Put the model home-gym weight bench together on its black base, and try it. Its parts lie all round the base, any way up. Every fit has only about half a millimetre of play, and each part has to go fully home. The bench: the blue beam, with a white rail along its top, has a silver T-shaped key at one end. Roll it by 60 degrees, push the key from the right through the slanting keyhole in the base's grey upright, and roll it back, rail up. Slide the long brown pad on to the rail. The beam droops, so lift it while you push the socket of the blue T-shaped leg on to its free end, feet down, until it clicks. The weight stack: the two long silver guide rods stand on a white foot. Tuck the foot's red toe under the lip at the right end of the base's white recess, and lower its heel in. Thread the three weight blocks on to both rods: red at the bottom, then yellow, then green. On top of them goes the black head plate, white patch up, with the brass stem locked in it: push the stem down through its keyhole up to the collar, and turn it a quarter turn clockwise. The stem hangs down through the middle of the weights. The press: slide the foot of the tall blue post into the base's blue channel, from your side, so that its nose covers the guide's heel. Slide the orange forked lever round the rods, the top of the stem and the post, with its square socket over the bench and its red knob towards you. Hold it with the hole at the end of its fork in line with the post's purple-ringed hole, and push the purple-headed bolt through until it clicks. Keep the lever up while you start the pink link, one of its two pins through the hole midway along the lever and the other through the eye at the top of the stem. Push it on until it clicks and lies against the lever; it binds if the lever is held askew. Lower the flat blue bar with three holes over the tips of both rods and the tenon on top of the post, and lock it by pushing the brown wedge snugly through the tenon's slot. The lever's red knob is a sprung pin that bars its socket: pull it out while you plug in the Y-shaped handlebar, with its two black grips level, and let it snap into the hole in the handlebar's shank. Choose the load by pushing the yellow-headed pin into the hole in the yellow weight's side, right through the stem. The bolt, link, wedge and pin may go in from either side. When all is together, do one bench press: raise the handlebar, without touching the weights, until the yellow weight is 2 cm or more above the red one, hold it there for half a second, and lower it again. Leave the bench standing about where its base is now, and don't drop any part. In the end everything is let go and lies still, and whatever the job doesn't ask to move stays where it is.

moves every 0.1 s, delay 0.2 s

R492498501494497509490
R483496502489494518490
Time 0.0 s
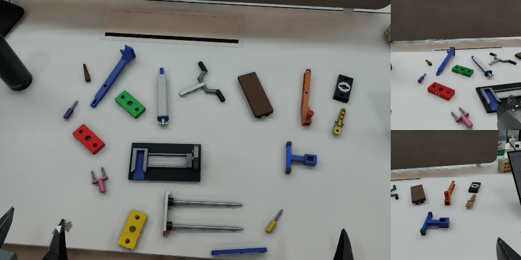C566 R575651277500510600600509499090 L434649281520506598598498480090

R474492504483492527494
R469493506478492533500
R466495507474494535500
R464496508472496535500
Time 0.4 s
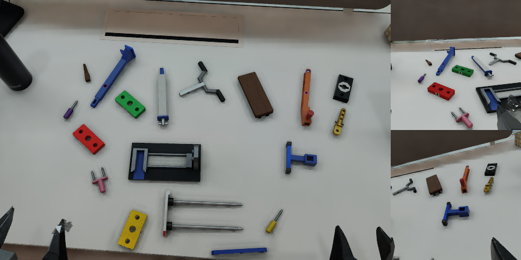C566 R567650279486528595593537503081 L434649281520506598598498480090

R463499509470499534500
R462501510468502532500
R461504510466504530500
R460506510465506528500
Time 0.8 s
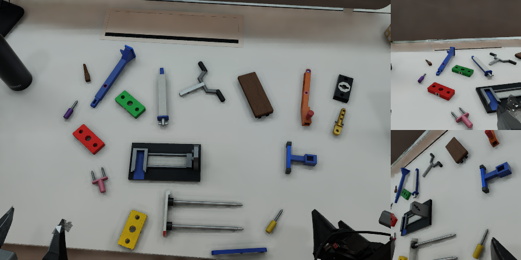C566 R553649283466551579569570484081 L434649281520506598598498480090

R459511509463509525500
R458513508462510523500
R458517506461512520500
R456521505460513517500
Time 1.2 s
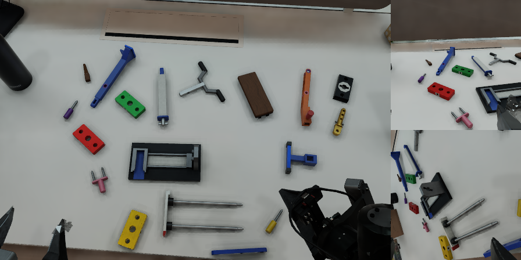C566 R537653288453569555542572445081 L434649281520506598598498480090

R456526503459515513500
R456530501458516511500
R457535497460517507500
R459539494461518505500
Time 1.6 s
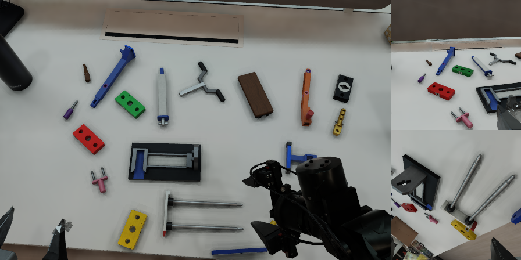C566 R520663291446580525518540410081 L434649281520506598598498480090

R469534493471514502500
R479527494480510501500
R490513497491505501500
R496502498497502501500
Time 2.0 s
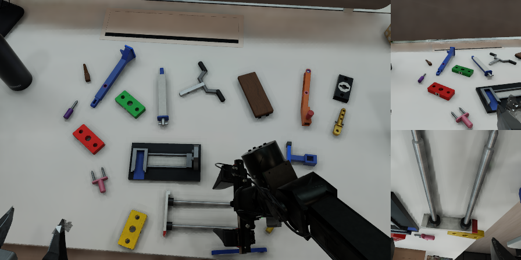C566 R508678289446584503500504400081 L434649281520506598598498480090

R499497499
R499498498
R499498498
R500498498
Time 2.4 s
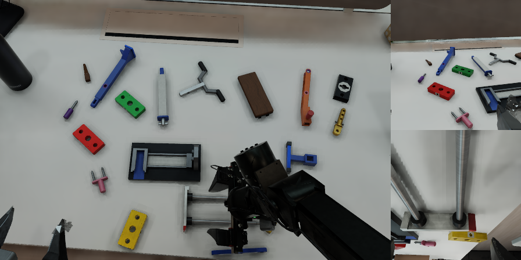C566 R507679290445584503498502400081 L434649281520506598598498480090

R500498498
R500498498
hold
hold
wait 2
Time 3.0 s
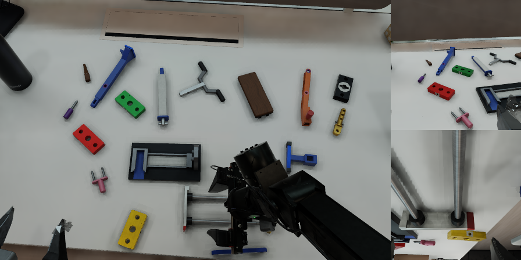C566 R507679289445583502498501400081 L434649281520506598598498480090

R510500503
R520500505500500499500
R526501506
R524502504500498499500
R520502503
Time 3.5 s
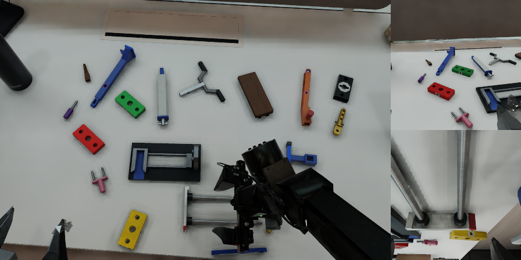C566 R513678291445584503497501400081 L434649281520506598598498480090

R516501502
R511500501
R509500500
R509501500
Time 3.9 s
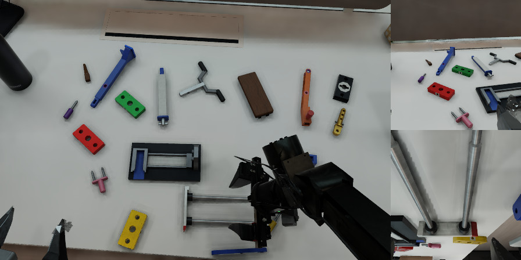C566 R519678292445584502498501400081 L434649281520506598598498480090

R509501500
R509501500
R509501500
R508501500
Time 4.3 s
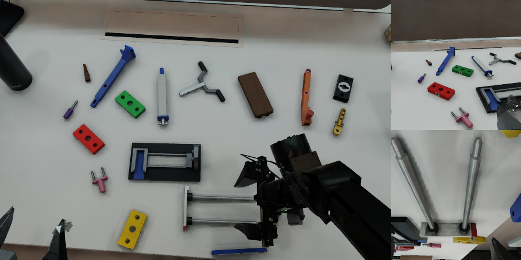C566 R522678292445584502498501400081 L434649281520506598598498480090

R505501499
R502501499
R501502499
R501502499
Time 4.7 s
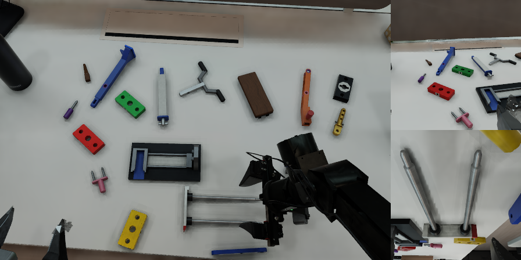C566 R523678292445584502498501400081 L434649281520506598598498480090

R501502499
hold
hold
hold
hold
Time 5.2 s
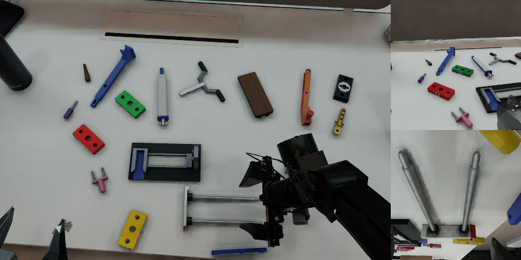C566 R523678292445584501499501400081 L434649281520506598598498480090

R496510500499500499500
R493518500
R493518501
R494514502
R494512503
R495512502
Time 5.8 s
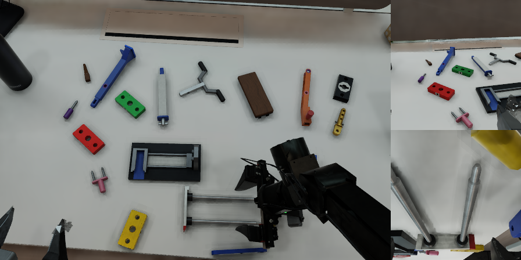C566 R521683292445584500500500400081 L434649281520506598598498480090

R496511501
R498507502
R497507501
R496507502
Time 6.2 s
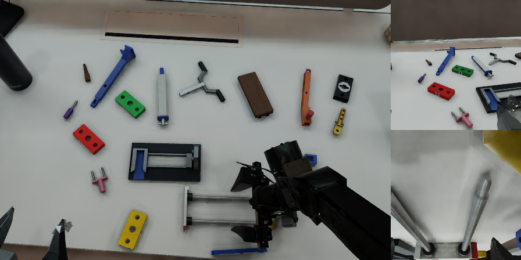C566 R520687292445584500500500400081 L434649281520506598598498480090

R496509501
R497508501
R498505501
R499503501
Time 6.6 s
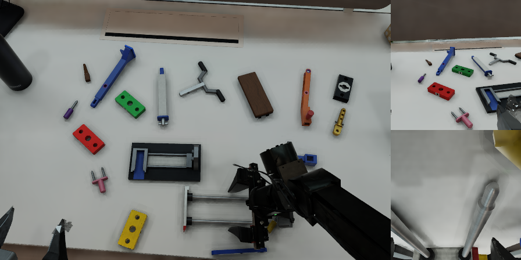C566 R518689292445584500500500400081 L434649281520506598598498480090

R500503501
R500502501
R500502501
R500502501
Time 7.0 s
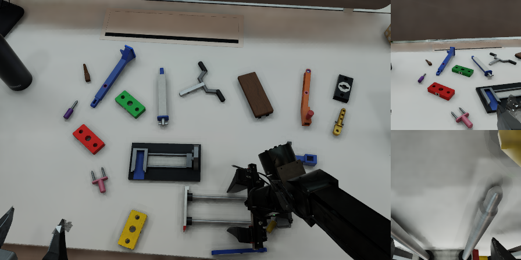C566 R518689292445584500500500400081 L434649281520506598598498480090

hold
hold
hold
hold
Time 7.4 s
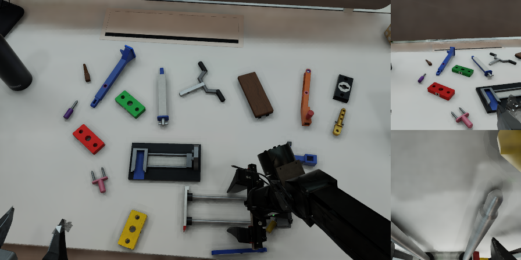C566 R518690292446584500499500400081 L434649281520506598598498480090

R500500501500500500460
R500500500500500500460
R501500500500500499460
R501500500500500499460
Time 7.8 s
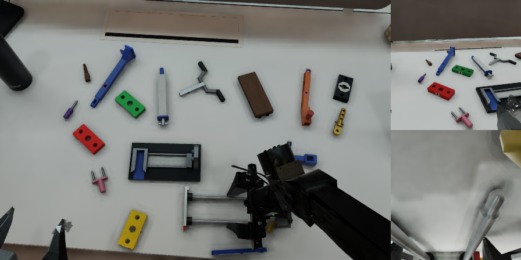C566 R518690292446584500499500400060 L434649281520506598598498480090

R501501500500500499460
R501500500500500500460
hold
hold
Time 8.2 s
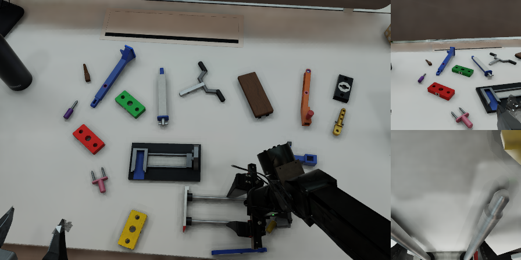C566 R518690292446584500499500400060 L434649281520506598598498480090

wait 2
R500487501501499499490
R499474502
R495457507509493497490
R490446511515488496490
R487457517523481491490
R486472521527478487490
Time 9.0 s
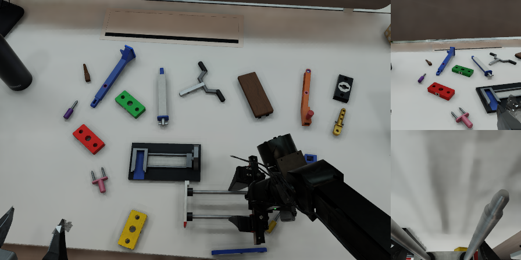C566 R517677296451587505506509401060 L434649281520506598598498480090

R483483524530476484490
R481485527530476484490
R479484529531476483490
R477482529532476482490
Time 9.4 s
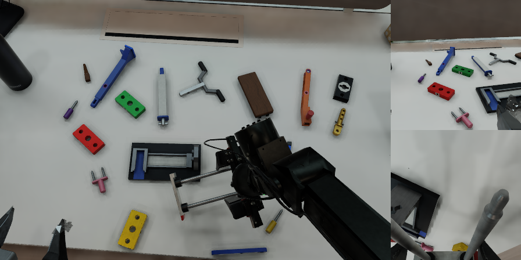C566 R512669304465591523538536415060 L434649281520506598598498480090

R475479528532478481490
R474476527532479480490
R473472526532480479490
R472469524532481478490
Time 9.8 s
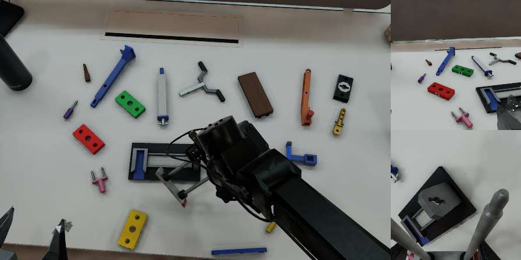C566 R504664313478585547570548447060 L434649281520506598598498480090

R470468520532483476490
R469467517532485475490
R470481511531488475490
R472494507529491475490
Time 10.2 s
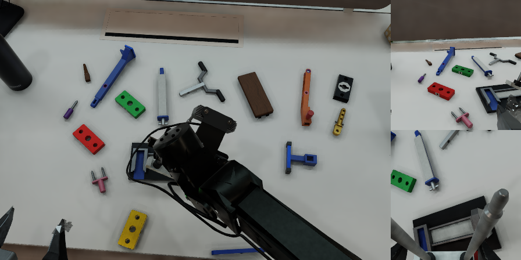C566 R493656319488570571592534482060 L434649281520506598598498480090

R482509504520495483490
R492516503512498492490
R498505505507500499490
R499495506505501502490
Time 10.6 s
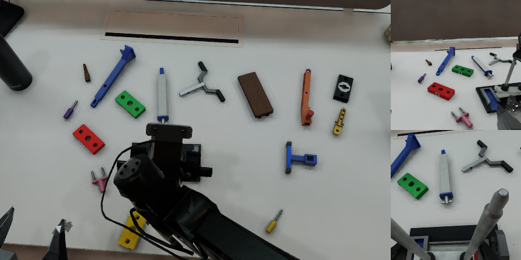C566 R486661319495554584599511499060 L434649281520506598598498480090

R500493504503501502490
R499493503502501502490
R499493503502501502490
R499494503502501502490
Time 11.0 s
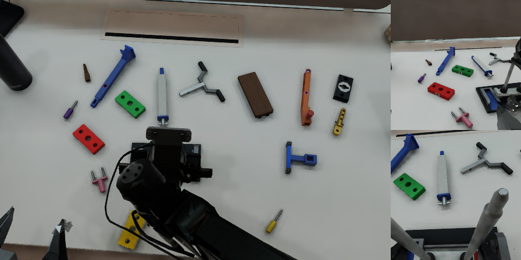C566 R486662320495552585599511499060 L434649281520506598598498480090

R499494503
R499494502
R499496501
R500498501
hold
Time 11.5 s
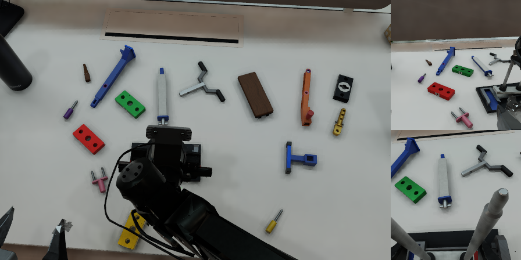C566 R486661321495551586599512498060 L434649281520506598598498480090

hold
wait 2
R500502500
R500506500501500500490
R500508500502500500490
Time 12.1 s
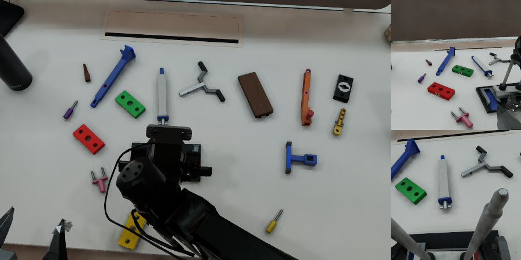C566 R486661321495551586599513498060 L434649281520506598598498480090

R501508499
R503506499
R506505500
R506504500
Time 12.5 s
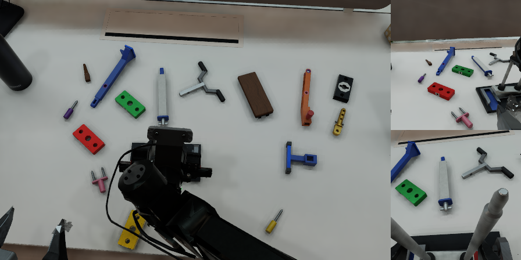C566 R486662321495549587599514498060 L434649281520506598598498480090

R506502500
R507500500
R505500499
R502500499
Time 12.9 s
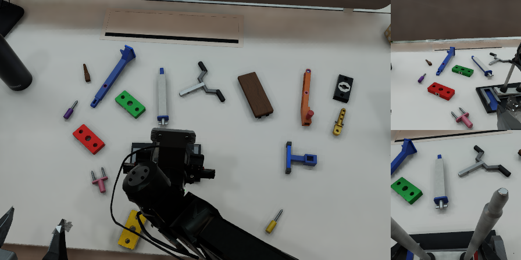C566 R488663321496549587599513498060 L434649281520506598598498480090

hold
hold
hold
hold
hold
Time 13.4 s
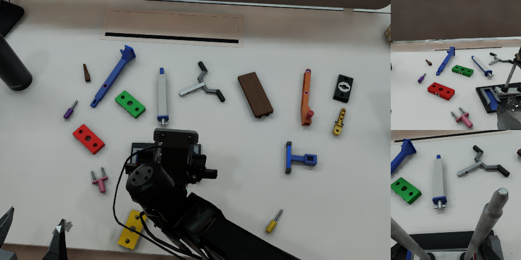C566 R488663321495549587599514498060 L434649281520506598598498480090

hold
R498501499500500497490
R496503499500500494490
R495504500500501492490
R495504500500501491490
R494505500501501491490
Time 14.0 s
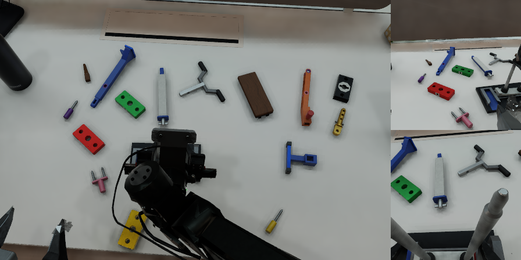C566 R487663321496550587600509499060 L434649281520506598598498480090

R495505499501501492490
R497504499501501494490
R499503500500501496490
R500503500
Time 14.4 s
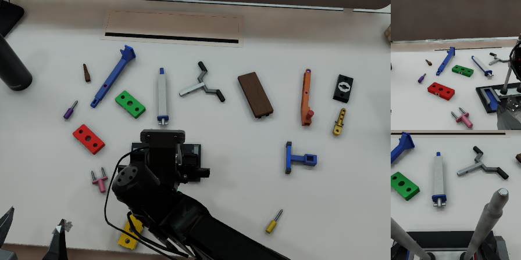C566 R486664321500549587600502498060 L434649281520506598598498480090

R500503500
R500503500
R500502500
hold
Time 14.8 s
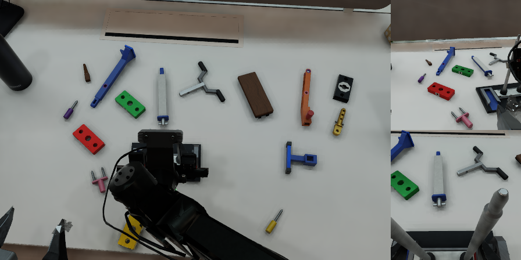C566 R485664321501549587600500498060 L434649281520506598598498480090

hold
hold
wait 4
R501501500500500500514
R501501500500500500512
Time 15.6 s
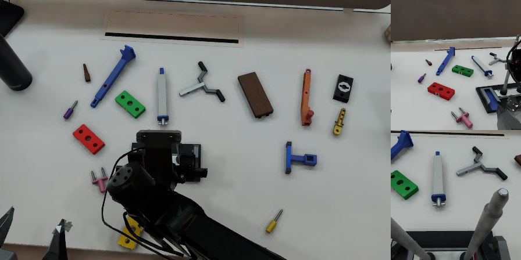C566 R485664321502549587600499498060 L434649281520506598598498480090

R501501500500500500509
R497502498
R497502498
R496501498
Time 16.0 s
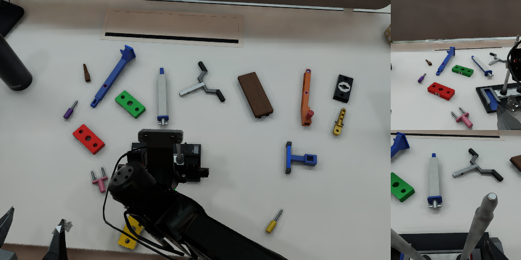C566 R486664321504548587600498496070 L434649281520506598598498480090

R496498493
R497494490
R499492488
R500493493
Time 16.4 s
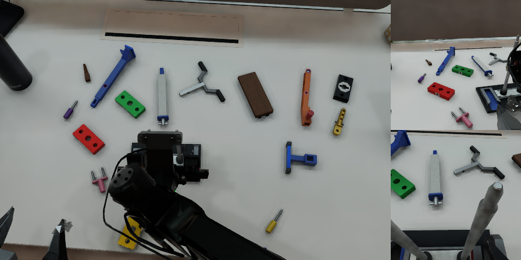C566 R486665319503549587600498498070 L434649281520506598598498480090

R501494494
R502495494
R502493493
R502493493
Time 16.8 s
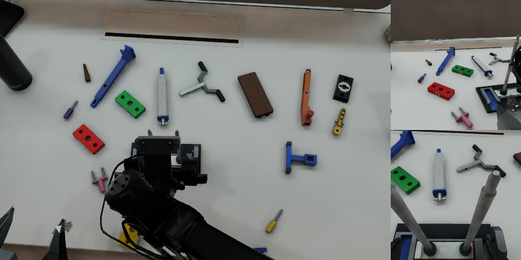C566 R485663317502550587600499499070 L434649281520506598598498480090

R503493493
R502495495
R502496498
R502497500
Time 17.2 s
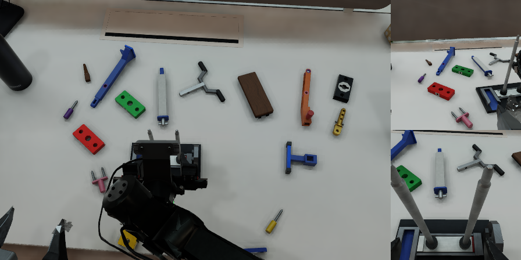C566 R485662315501550587600499499070 L434649281520506598598498480090

R502497500
R502497500
R502497500
R501498500
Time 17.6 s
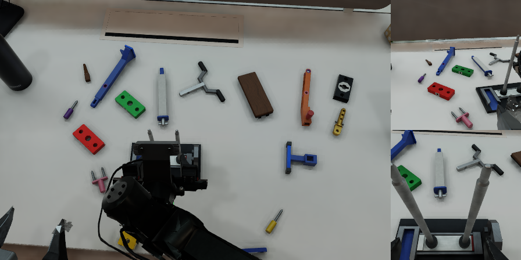C566 R485662314502549587600499498070 L434649281520506598598498480090

hold
hold
hold
R508491498499500500500 L504496511494506506500
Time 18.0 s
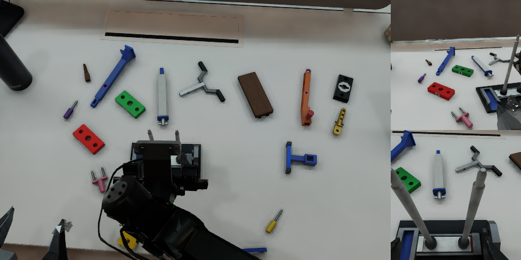C566 R485661315502549587600499498070 L434649281520506598598498480090

R515481495498500500500 L509492521489511512500
R532472499496499500500 L511490540489518514500
R545472503495499500500 L509496555489521513500
R557476504493498499500 L501512561491521509500
R561480503493497498500 L496522561494521506500
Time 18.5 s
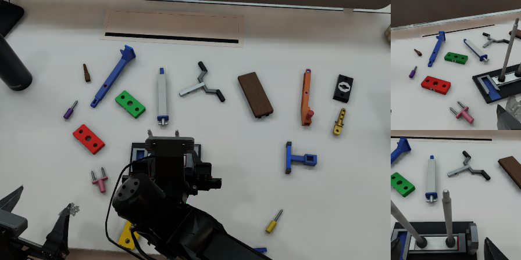C566 R496651313503552586600500497070 L436651295534531589593505463090

R563485497493496498500 L491534554496519503500
R563488494493496498500 L489540548499517500500
R562492490493495499500 L489545537500514499500
R563494487494494500500 L490546530501512498500
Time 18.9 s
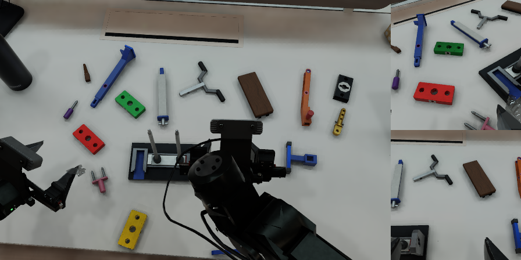C566 R523642313503558582600499497070 L433665317552541575582502443090

R561497482495493500500 L495535520502509498500
R559498478496493500500 L499527512502506499500
R557501472498492500500 L502511506503504500500
R554503468499491500500 L502501502503502500500
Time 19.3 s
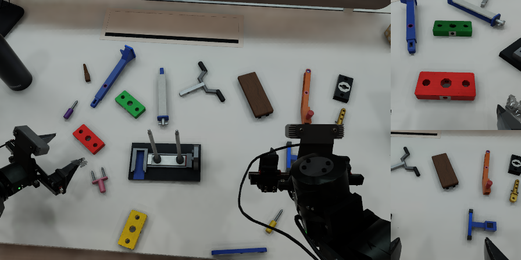C566 R549639306500562579600500500070 L430682326560541569576499435090

R547504466501490500500 L502496501
R539505465503490500500 L502498500
R526506471503491499500 L502499499
R516505477504491498500 L502499499
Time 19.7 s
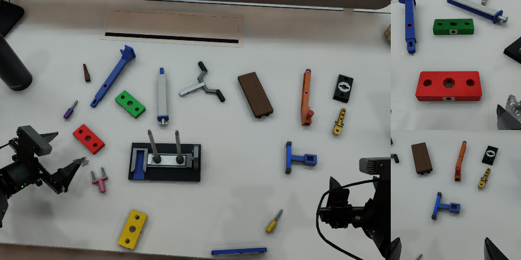C566 R570639292495560580600501506070 L430682326560539569575501434090

R505503488502493499500 L502499499
R498502496501495500500
R495501501500496501500
R496501502500497501500
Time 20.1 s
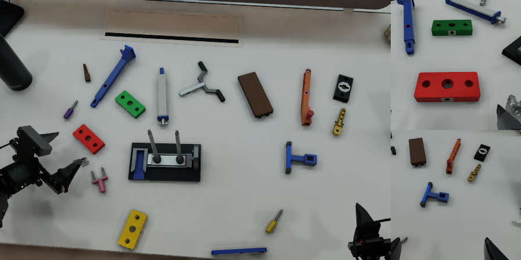C566 R575640285492557582599499510070 L430682326561539569575501433090

R496500502
R497500502
R498499502
R499499502
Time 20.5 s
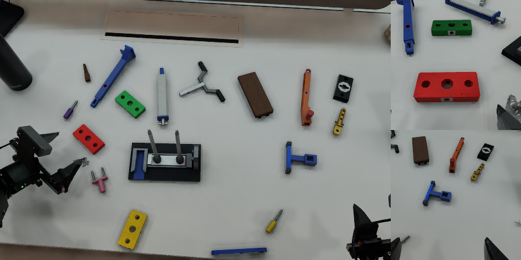C566 R574641285490558581599499512070 L430682326561539569575500433090

hold
hold
hold
hold
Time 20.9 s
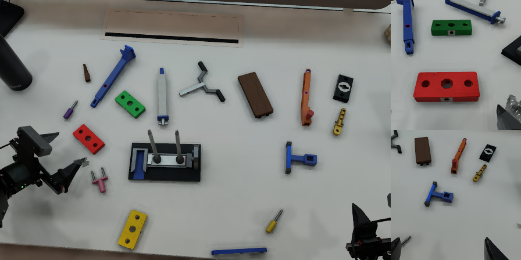C566 R574641286489557581599500513070 L430682326561539569575500433090

L505506505
L508511510499500500500
L507512511
L504509511
L503508510
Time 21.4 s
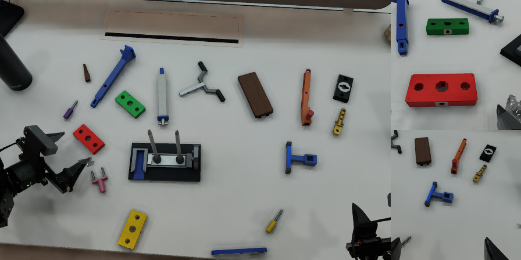C566 R574641286489557581599500513070 L433685328563539567573499432090

L503507509
L503506508
L500504507
L500503507
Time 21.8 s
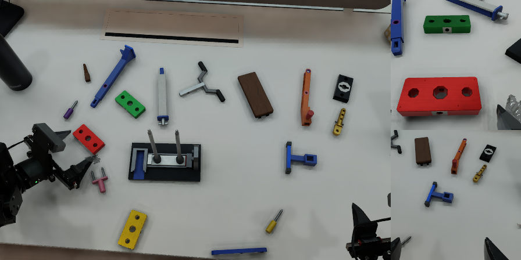C566 R574641286489557581599500513070 L435687330562539568574499432090

L502503507
L503504508
L502504507500499500500
L499503505
